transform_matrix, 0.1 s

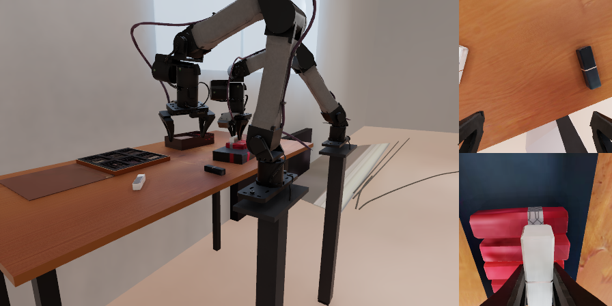R 302 -7 78, 0 0 -100, 99 10 0, 20. L 265 312 136, 17 -13 -98, -46 -89 3, 89. Camera -290 914 287, 54 -80 -24, -83 -56 0
right matrix: -0.102 0.995 0.002 0.302 0.995 0.102 -0.004 -0.007 -0.004 0.001 -1.000 0.078; gripper: 0.020
left matrix: 0.870 -0.463 0.169 0.265 -0.447 -0.886 -0.125 0.312 0.208 0.033 -0.978 0.136; gripper: 0.089

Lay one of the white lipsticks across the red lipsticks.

right matrix: -0.102 0.995 0.001 0.303 0.995 0.102 -0.004 -0.008 -0.004 0.001 -1.000 0.076; gripper: 0.040
left matrix: 0.982 -0.113 0.148 0.302 -0.105 -0.993 -0.062 0.353 0.154 0.045 -0.987 0.121
